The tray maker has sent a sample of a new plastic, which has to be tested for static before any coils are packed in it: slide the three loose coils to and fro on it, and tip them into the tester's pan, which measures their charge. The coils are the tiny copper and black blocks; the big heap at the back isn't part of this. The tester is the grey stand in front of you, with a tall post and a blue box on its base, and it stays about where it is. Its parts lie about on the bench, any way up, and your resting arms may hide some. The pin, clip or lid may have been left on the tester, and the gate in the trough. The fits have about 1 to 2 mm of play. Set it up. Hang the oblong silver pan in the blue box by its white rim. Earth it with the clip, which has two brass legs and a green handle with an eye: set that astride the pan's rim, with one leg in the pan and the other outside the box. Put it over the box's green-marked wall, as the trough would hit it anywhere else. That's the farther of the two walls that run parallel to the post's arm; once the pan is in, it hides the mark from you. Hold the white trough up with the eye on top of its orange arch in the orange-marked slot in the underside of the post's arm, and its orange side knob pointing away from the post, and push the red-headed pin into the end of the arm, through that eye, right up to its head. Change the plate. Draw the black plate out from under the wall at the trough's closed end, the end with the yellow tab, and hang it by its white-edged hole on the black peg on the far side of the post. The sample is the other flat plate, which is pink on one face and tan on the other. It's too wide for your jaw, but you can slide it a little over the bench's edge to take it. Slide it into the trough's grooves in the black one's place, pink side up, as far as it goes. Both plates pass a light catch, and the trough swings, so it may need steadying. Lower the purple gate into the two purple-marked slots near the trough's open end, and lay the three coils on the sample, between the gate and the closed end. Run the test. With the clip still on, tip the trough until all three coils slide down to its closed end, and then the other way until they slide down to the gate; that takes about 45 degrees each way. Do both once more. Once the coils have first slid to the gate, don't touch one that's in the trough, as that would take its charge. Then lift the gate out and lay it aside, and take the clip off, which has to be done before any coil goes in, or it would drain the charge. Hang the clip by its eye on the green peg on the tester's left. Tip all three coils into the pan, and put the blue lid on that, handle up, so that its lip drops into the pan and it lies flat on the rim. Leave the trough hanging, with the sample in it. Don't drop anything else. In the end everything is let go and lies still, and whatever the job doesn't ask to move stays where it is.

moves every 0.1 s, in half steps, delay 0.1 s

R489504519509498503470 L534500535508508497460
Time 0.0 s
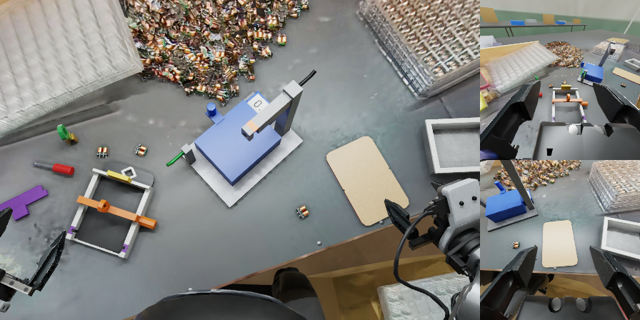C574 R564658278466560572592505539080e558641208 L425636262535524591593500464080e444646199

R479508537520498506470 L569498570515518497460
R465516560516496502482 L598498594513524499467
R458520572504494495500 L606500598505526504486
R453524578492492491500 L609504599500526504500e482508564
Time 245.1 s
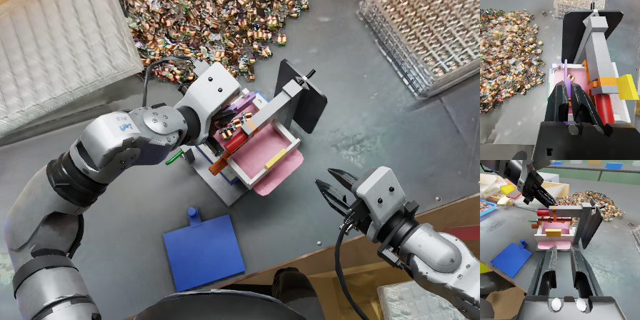C574 R526639280436540565571499570019e578591222 L491645309554568549565504424008e437619259

L497480514508498497493
L495480515506496498493
L497480514507496500493
L497480514506498498493
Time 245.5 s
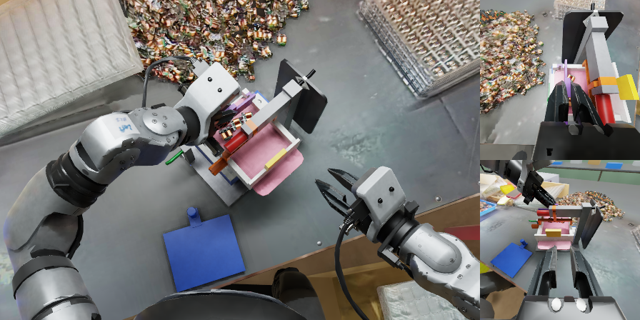C574 R526639280436540565571499570019e578591222 L491645309554568550565504424008e437619259

L500478514506498498493
L500478514508498497493
L498478516508496497493
L500480514508498497493
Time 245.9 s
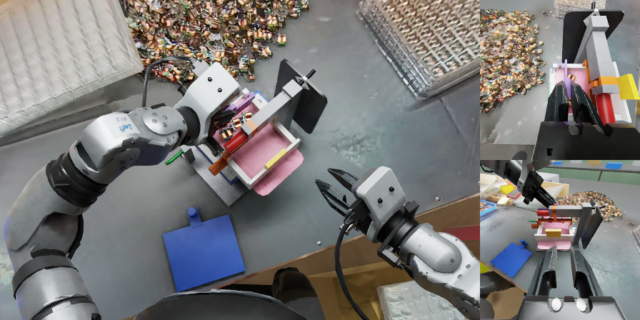C574 R526639280436540565571499570019e578591222 L491645309554568550565504424008e437619259

L498480516506498498493
L499478513506498498493
L497480514506498498493
L497480514506498498493
L498480516508498497493
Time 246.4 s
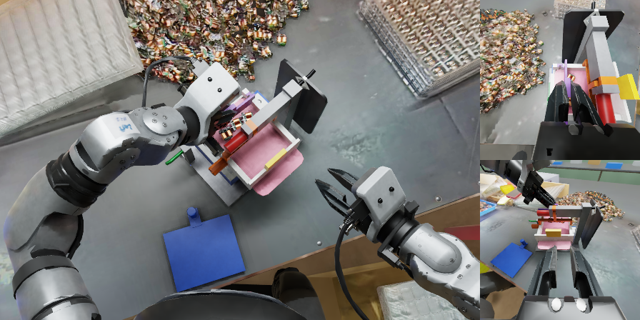C574 R526639280436540565571499570019e578591222 L491645309554568549565504424008e437619259

L496478517509496499493
L496480517509496499493
L497480514507496500493
L497480514506498498493
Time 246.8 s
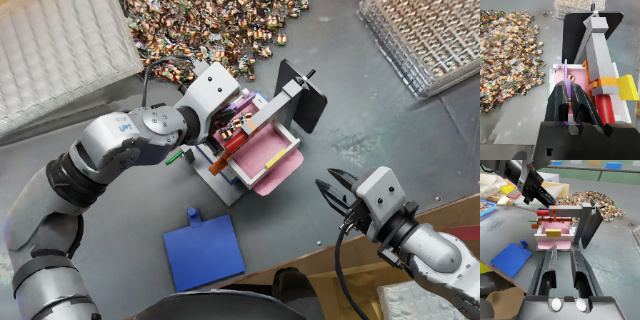C574 R526639280436540565571499570019e578591222 L491645309554568550565504424008e437619259

L499482513506498498493
L499480513506498498493
L498480516508498497493
L499480513506498498493
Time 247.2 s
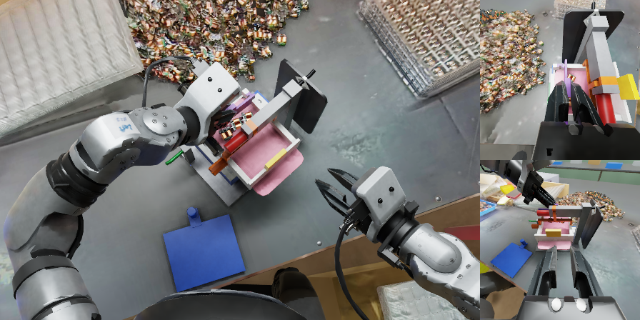C574 R526639280436540565571499570019e578591222 L491645309554568550565504424008e437619259

L496472524511496498493
L493468530512496497493
L495468529512496497493
L496472524512496497493
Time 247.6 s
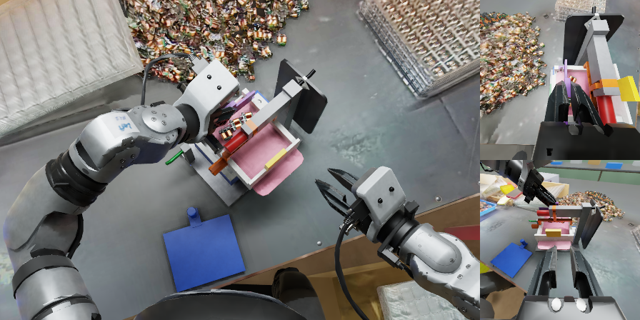C574 R526639280436540565571499570019e578591222 L491644310554567551565505424008e437619259

L496476519509496499493
L496476517509496499493
L495480515507498500493
L496478517509498499493
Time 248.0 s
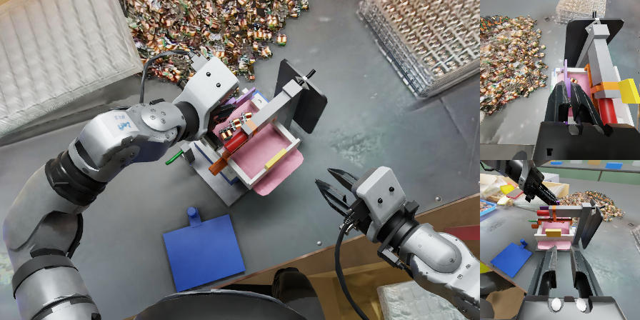C574 R526639280436540565571499570019e578591222 L491644311554566552565505425008e437618259

L498478516509498499493
L496478517509496499493
L495478515506496498493
L497478514506498498493
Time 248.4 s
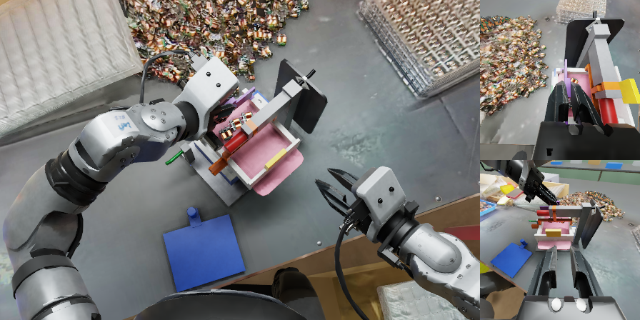C574 R526639280436540565571499570019e578591222 L491644311554566552565506425008e437619259

L497478514506498498493
L497478514508496497493
L497478514508496497493
L497478514508498497493
L500478514506498498493
L497478514506498498493
L497478514506498498493
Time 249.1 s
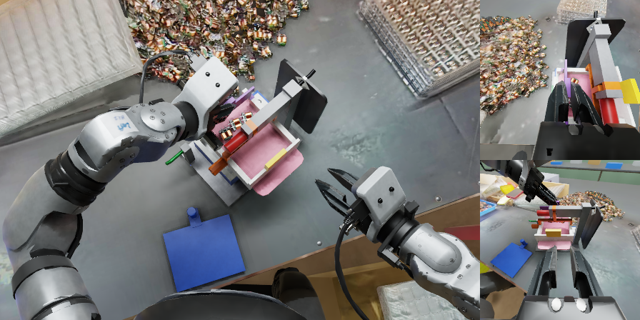C574 R526639280436540565571499570019e578591222 L491644311554566552566506425008e437619259

L497480514506498498493
L497480514506498498493
L497480514507496500493
L497478514507496500493
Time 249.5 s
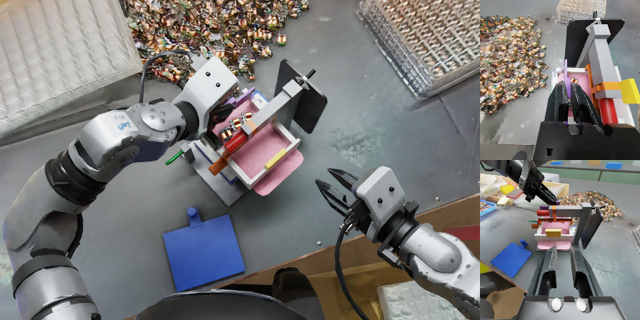C574 R526639280436540565571499570019e578591222 L491644311554566552565505425008e437619259

L497478514506498498493
L501478513508498497493
L500476514508498497493
L500476514508498497493
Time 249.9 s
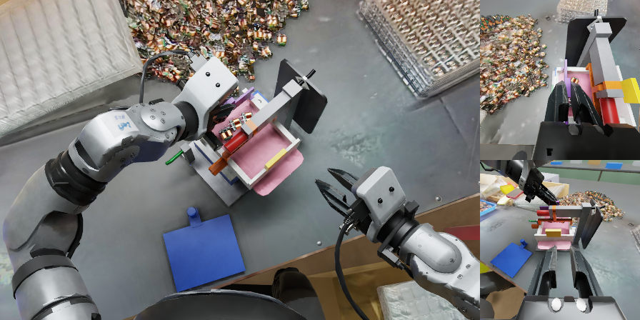C574 R526639280436540565571499570019e578591222 L491644311554566552566506425008e437619259

L499478513508498497493
L499478513508498497493
L500480514508498497493
L497482514506498498493
L497484514506498498493
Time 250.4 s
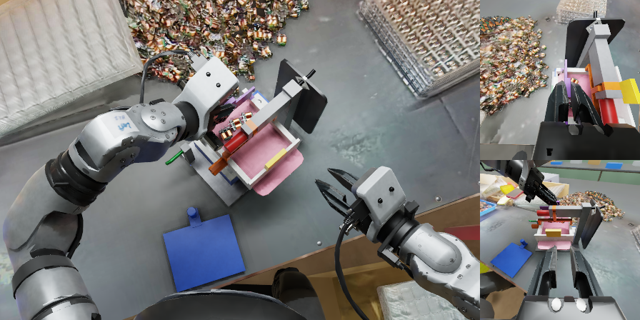C574 R526639280436540565571499570019e578591222 L491644311554566552566506425008e437619259

L495488515506496501493
L496488517507496500493
L496490517507496500493
L495490515507496500493
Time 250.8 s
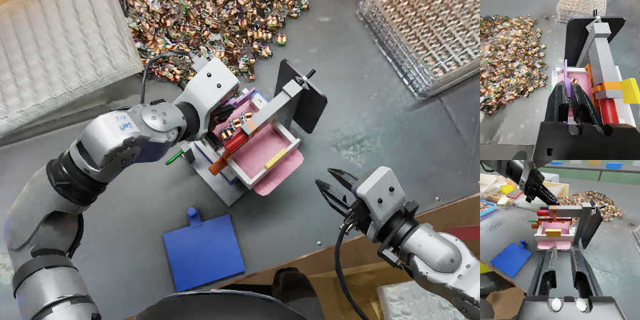C574 R526639280436540565571499570019e578591222 L491645311554566552565506425008e437619259

L498488516506496498493
L498488516506496498493
L498488516506496498493
L495490515506496501493
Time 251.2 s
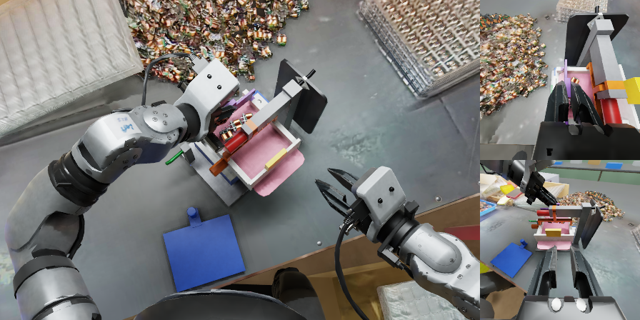C574 R526639280436540565571499570019e578591222 L491646311554566552566506425008e437619259

L496492517507498500493
L496492517507498500493
L498492516506498498493
L495492515506496498493
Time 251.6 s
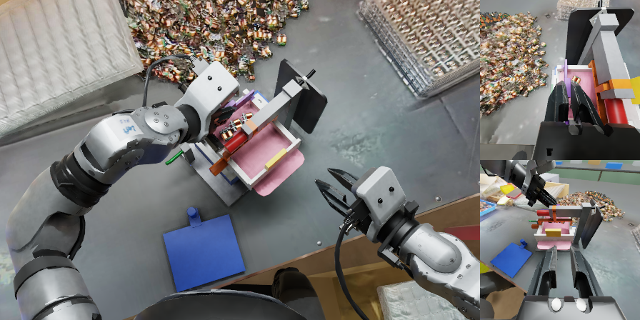C574 R526639280436540565571499570019e578591222 L491647311553567552566506425008e437620259

L498492516506498498493
L498488516507498500493
L498484516507498500493
L498482516506498498493
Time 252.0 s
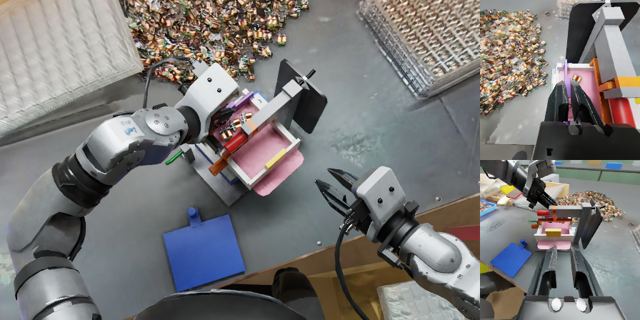C574 R526639280436540565571499570019e578591222 L491649311553567552566506425008e437620259

L500482514506498498493
L498482516506498498493
L498480516509496499493
L498480516509496499493
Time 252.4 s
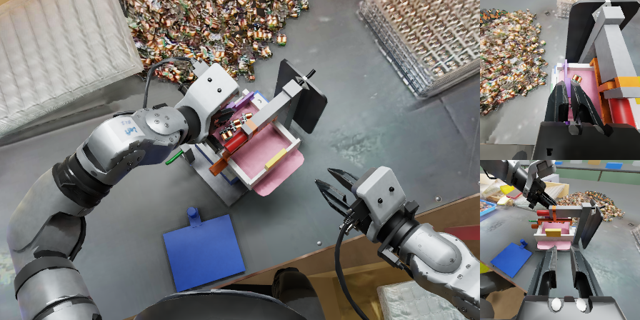C574 R526639280436540565571499570019e578591222 L491649311553567552566506425008e437621259

L499480513507498500493
L499480513506498498493
L499480513506498498493
L500478514506498498493
L500478514506498498493
L499480513506498498493
L500480514508498497493
L500478514508498497493
L500478514508498497493
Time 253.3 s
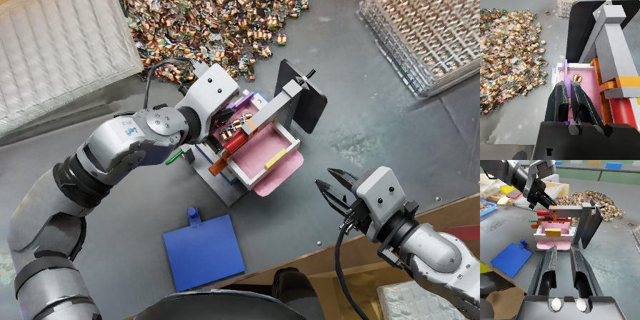C574 R526639280436540565571499570019e578591222 L491649311553567552566506425008e437621259

L499478513506498498493
L499480513506498498493
L499480513506498498493
L498478516506498498493
L500478514506498498493
L499480513506498498493
L497480514506498498493
L499478513508498497493
L497478514508498497493
L498478516508498497527
L498478516506498498527
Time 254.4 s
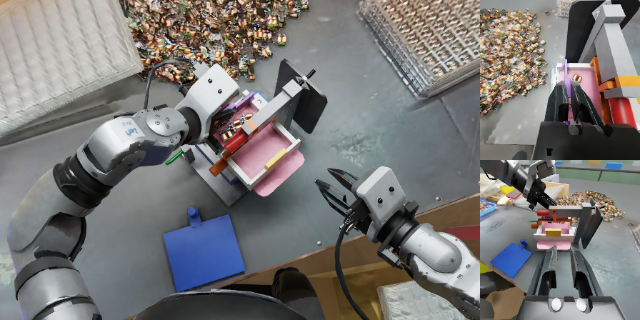C574 R526639280436540565571499570019e578591222 L491649311553567552566506425010e437621258

L491462508507498500521
L482446502507498500500
L480434491506498498500
L482428490506498498500
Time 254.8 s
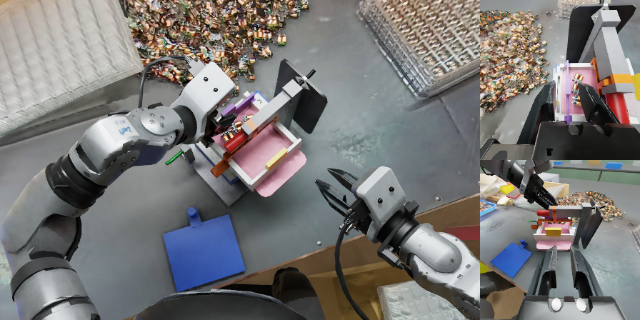C574 R526639280436540565571499570019e578591222 L489646311552567552566507425034e436620258

L486422490525498479500
L490416492542500461500
L484418460554500447500
L480414432558502442500
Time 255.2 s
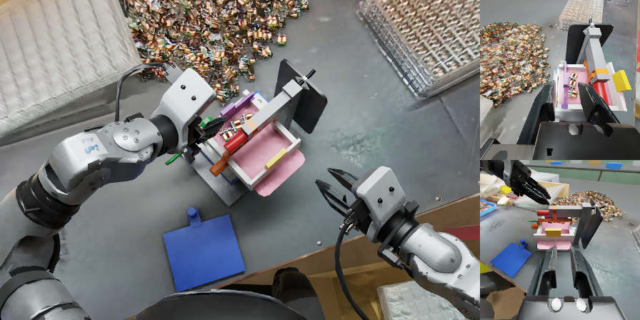C574 R526639280436540565571499570019e578591222 L485640306559556558568504427034e429621250

L471440407550502451500
L472458404546502461500e469528337
L476508425533502481500e497530369
L478548447524502497500
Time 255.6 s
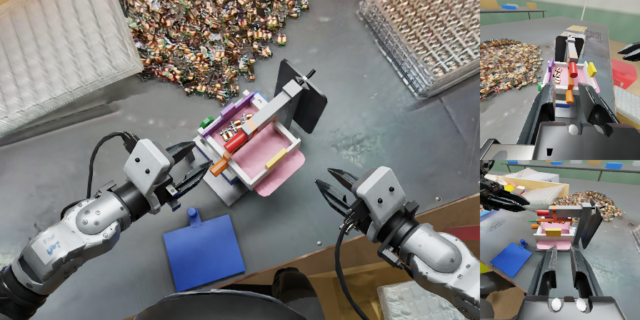C574 R526639280436540565571499570019e578591222 L480641287570529566569496428034e420627224

L484564468515504509500
L485574474506502510500
L504548495503502508500
L518528513503502505500
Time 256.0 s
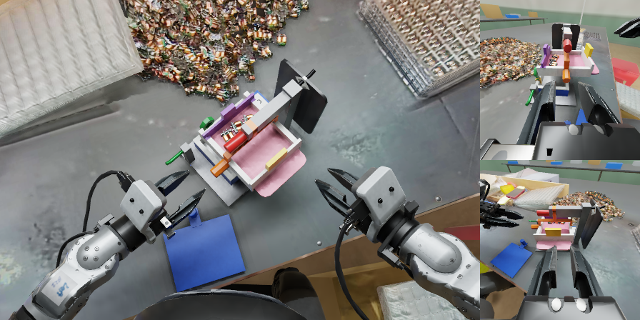C574 R526639280436540565571499570019e578591222 L477652281570526567569500428034e422631212

L522514519503502505500
L515516516
L508512509
L503508505
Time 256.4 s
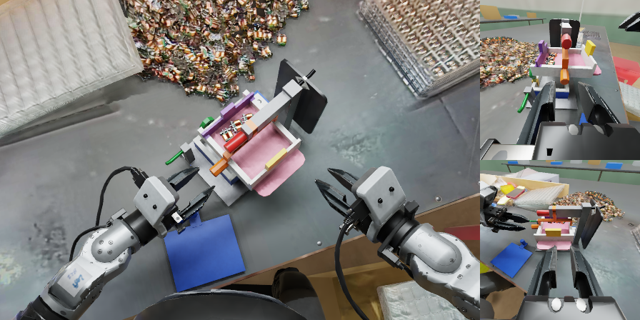C574 R526639280436540565571499570019e578591222 L481654283571525566568501427034e424635214

L499504503
hold
L498500504
hold
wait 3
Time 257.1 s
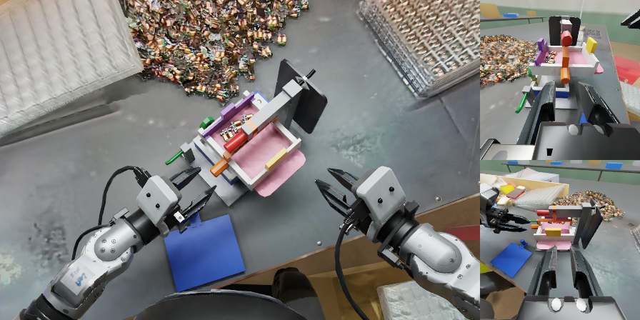C574 R526639280436540565571499570019e578591222 L481655283570526566568501427034e425635215

hold
hold
hold
hold
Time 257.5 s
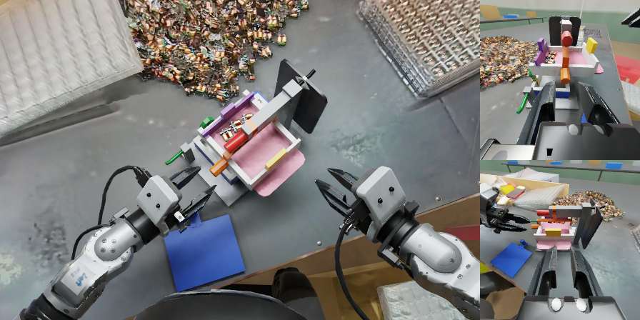C574 R526639280436540565571499570019e578591222 L481655284570526566568502427034e425635215

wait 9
L508504509
L515508516
L515510512
L513514509
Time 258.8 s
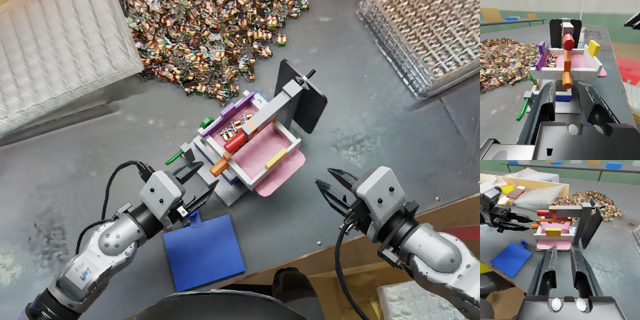C574 R526639280436540565571499570019e578591222 L482655286570525567568503427034e426637217

L513512509
L514510510
L510510505
L510508505
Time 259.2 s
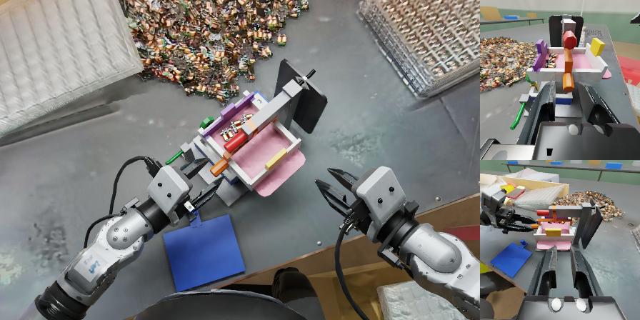C574 R526639280436540565571499570019e578591222 L484656288570526567568503427034e427639219

L510506505
L510506505
L510506505
L507504503
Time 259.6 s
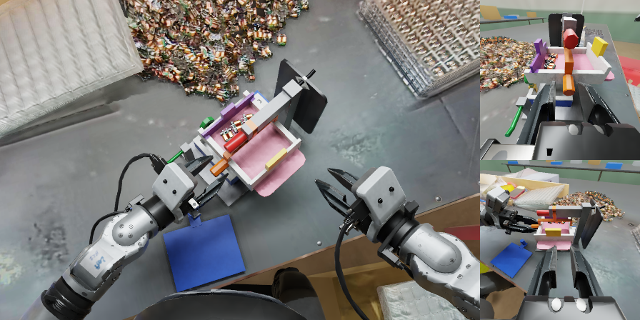C574 R526639280436540565571499570019e578591222 L486657289570526567568503427034e429640220

L504504500
hold
hold
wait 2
L502500499499500498466
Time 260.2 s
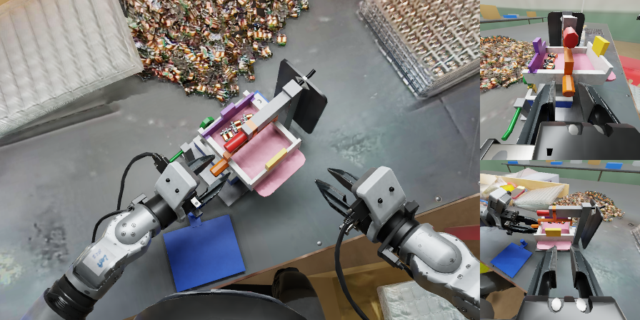C574 R526639280436540565571499570019e578591222 L486657289570526566568503427034e429640221

L500500500499500498466
L500498500499500498479
L500498500499500498485
L498498501499500498485
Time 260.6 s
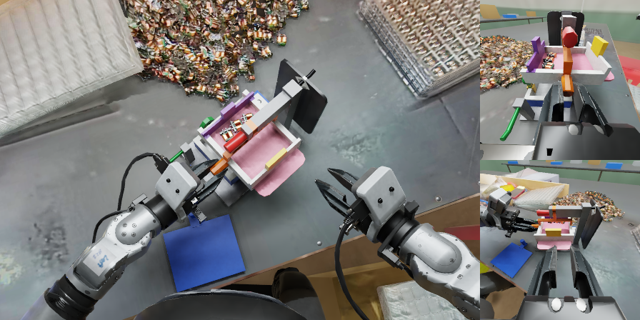C574 R526639280436540565571499570019e578591222 L487657289570526566568503427016e429640221

L498498501499500498485
L493498507516500514490
L486496516530500528490
L482494521545500540490
L481492522546500542490
L481488519546500542490
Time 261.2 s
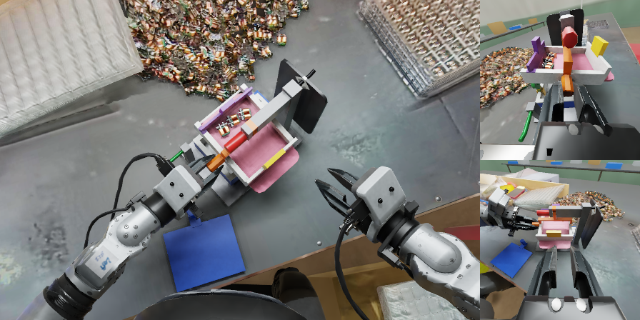C574 R526639280436540565571499570019e578591222 L485657291566526570566525429016e428639222

L481486519547500544490
L485486517540500536490
L490488514534500531490
L492490510523500521490
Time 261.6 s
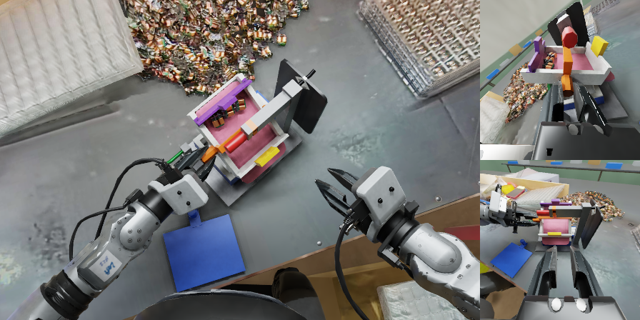C574 R526639280436540565571499570019e578591222 L482654294561522576556556439016e427638223

L494492506518500517490
L494492506516502514490
L496492505515502512490
L496492505515502512490e501502497
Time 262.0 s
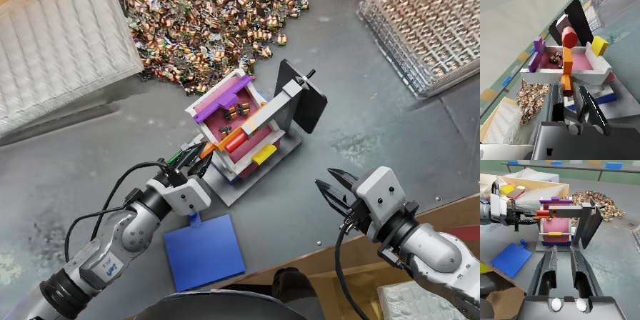C574 R526639280436540565571499570019e578591222 L481653296559520578551567445016e426637224

L496490505515500512490
L497492502510500508490
L497494502506500506490
L498496501
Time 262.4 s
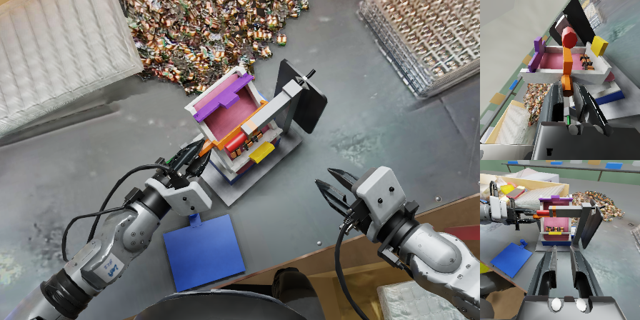C574 R526639280436540565571499570019e578591222 L481652296558518580547573450016e427637224

hold
hold
hold
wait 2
L504504495483500485490
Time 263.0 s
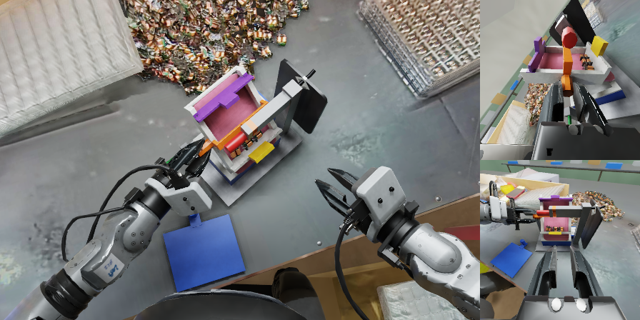C574 R526639280436540565571499570019e578591222 L480652296558518580546574450016e427638224

L508512490468500468490
L514518484455500455490
L515516483452500455490
L517514482452500455490
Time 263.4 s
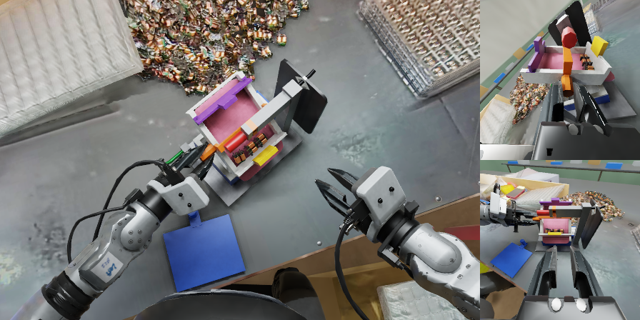C574 R526639280436540565571499570019e578591222 L482654294561522576556556439016e428639222

L519512481449500454490
L520510480451500453490
L519506478449500454490
L519504478449498454490
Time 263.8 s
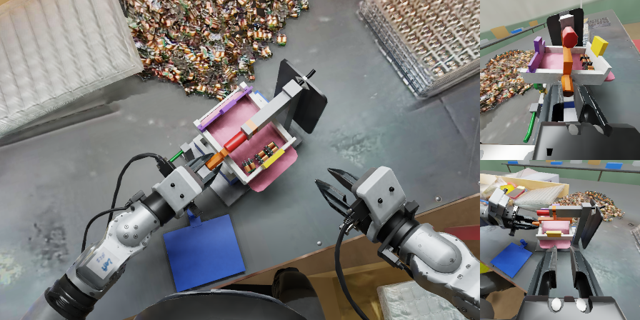C574 R526639280436540565571499570019e578591222 L485657291567525569566521428016e429641221

L521500477449498454490e519516488
L521498477451498453490e520518487
L519496478451500453490
L518492479449500454490
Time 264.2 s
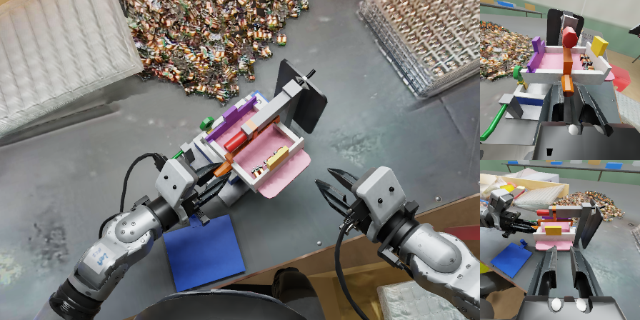C574 R526639280436540565571499570019e578591222 L489657287574526562567482428016e432643219

L518490479449500454490
L515490483455500460490
L513490487464498466490
L509492492472498475490
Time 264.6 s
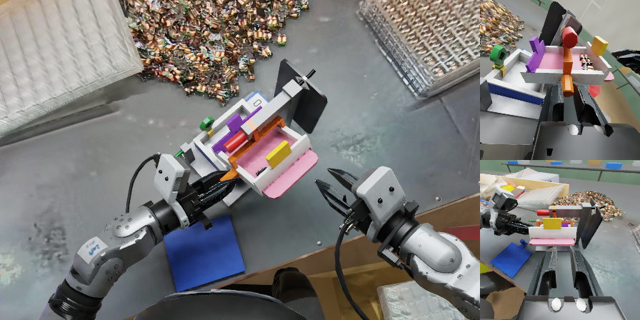C574 R526639280436540565571499570019e578591222 L492656284580523556559450437016e433644219

L507494493480498480490
L506496494483500485490
L506496494483500485490
L506494494483500485490
